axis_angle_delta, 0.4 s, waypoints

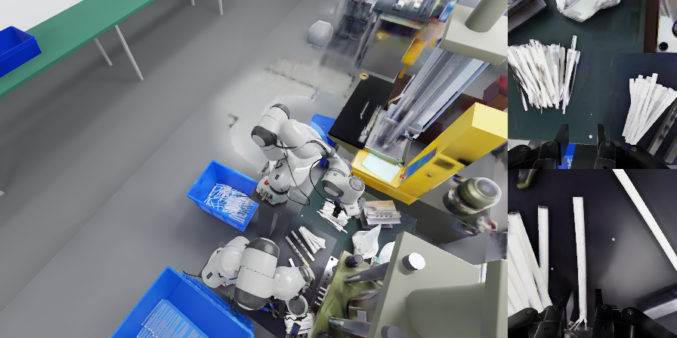R 404 -245 85, 17 10 -98, -41 91 2, 26. L 350 252 290, 3 1 -100, 0 -100 -1, 33. Camera 191 -369 1555, -26 43 -87, 86 51 0

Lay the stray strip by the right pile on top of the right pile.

right position: 0.5 0.0 -1.2; rotation: -0.48 -0.84 -0.25 1.0; gripper: 2.6
left position: 0.0 0.0 0.0; gripper: 3.3
